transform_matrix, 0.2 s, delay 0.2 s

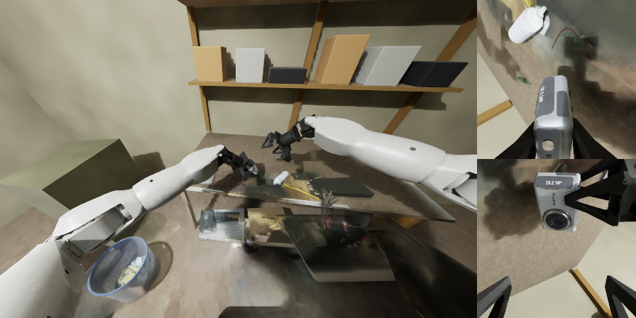R 721 -96 216, 33 59 -73, -21 80 55, 84. L 700 -1 112, 35 -66 -67, -15 66 -73, 30. Base. Camera 154 61 595, 79 0 -61, 0 -100 0
right matrix: -0.919 -0.211 0.332 0.721 0.030 0.805 0.593 -0.096 -0.392 0.555 -0.734 0.216; gripper: 0.084
left matrix: -0.922 -0.153 0.355 0.700 -0.362 0.662 -0.656 -0.001 -0.135 -0.733 -0.666 0.112; gripper: 0.030
base: 0.000 0.000 0.000

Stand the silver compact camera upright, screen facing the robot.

right matrix: -0.918 -0.212 0.334 0.722 0.031 0.803 0.595 -0.097 -0.394 0.557 -0.731 0.216; gripper: 0.085
left matrix: -0.824 -0.403 0.397 0.699 -0.563 0.657 -0.501 0.023 -0.059 -0.637 -0.769 0.109; gripper: 0.020
